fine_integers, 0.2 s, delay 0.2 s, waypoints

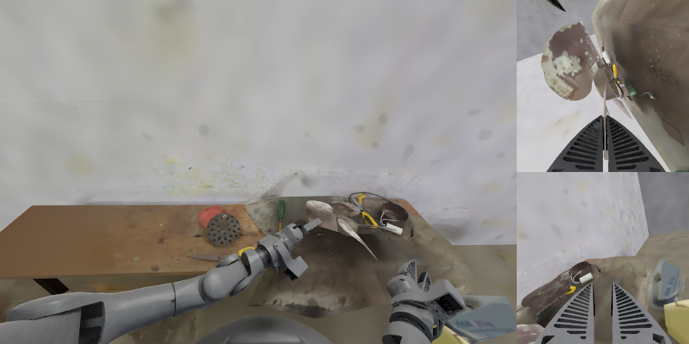R 359 -430 126, 69 -64 -33, -72 -58 -38, 30. L 524 -182 132, 61 -78 -11, 23 31 -92, 3. Base. Camera 43 25 690, 81 -1 -58, 0 -100 1
35885,-42954,12576,20154,-13184,16938,2961,52381,-18248,13235,-2779,19306,-15094,341,0,0,0

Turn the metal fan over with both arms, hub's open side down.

35900,-42924,12653,20126,-13194,17022,2960,53816,-17733,8960,-2019,19384,-16051,0,-25,-9,-1
